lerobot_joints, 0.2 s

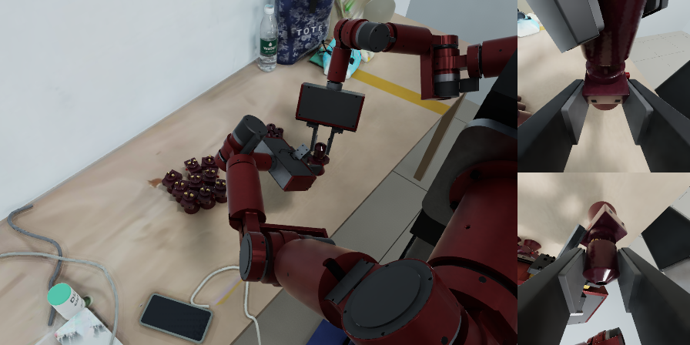R joints 152 -102 35 64 68 -89 -47, 370 -49 154, -17 47 -87, -94 -34 0, 28. L joints -127 -106 138 -48 -73 67 81, 377 -24 103, -32 -77 -55, -93 38 0, 33. Camera 77 584 895, 38 -50 -78, -79 -61 0
{"right_j1.pos": 151.8, "right_j2.pos": -101.6, "right_j3.pos": 34.6, "right_j4.pos": 64.4, "right_j5.pos": 67.9, "right_j6.pos": -88.6, "right_j7.pos": -47.5, "right_grip.pos": 36, "left_j1.pos": -126.6, "left_j2.pos": -105.9, "left_j3.pos": 137.6, "left_j4.pos": -48.0, "left_j5.pos": -73.4, "left_j6.pos": 67.1, "left_j7.pos": 81.2, "left_grip.pos": 42}

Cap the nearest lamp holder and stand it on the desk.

{"right_j1.pos": 150.2, "right_j2.pos": -102.9, "right_j3.pos": 36.9, "right_j4.pos": 63.4, "right_j5.pos": 64.9, "right_j6.pos": -89.7, "right_j7.pos": -48.7, "right_grip.pos": 20, "left_j1.pos": -126.4, "left_j2.pos": -105.9, "left_j3.pos": 137.6, "left_j4.pos": -48.3, "left_j5.pos": -73.4, "left_j6.pos": 67.1, "left_j7.pos": 81.1, "left_grip.pos": 26}
